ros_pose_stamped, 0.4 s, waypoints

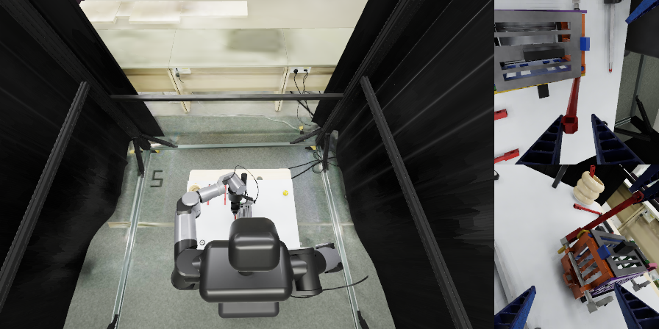R 157 -43 95, 61 73 -32, 73 -35 58, 85. L 286 63 179, -40 1 -92, -92 0 40, 32. Camera 40 -1 1440, 42 -1 -91, -2 -100 1
right_pose: {position: {x: 0.1566, y: -0.0432, z: 0.0953}, orientation: {x: -0.582, y: -0.566, z: -0.580, w: 0.062}}
right_gripper: {position: 0.0850}
left_pose: {position: {x: 0.2857, y: 0.0629, z: 0.1789}, orientation: {x: 0.693, y: -0.691, z: -0.149, w: 0.141}}
left_gripper: {position: 0.0319}

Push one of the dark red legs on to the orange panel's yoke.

right_pose: {position: {x: 0.1566, y: -0.0433, z: 0.0952}, orientation: {x: -0.582, y: -0.567, z: -0.580, w: 0.062}}
left_pose: {position: {x: 0.2900, y: 0.0621, z: 0.1895}, orientation: {x: 0.692, y: -0.692, z: -0.151, w: 0.142}}
left_gripper: {position: 0.0321}
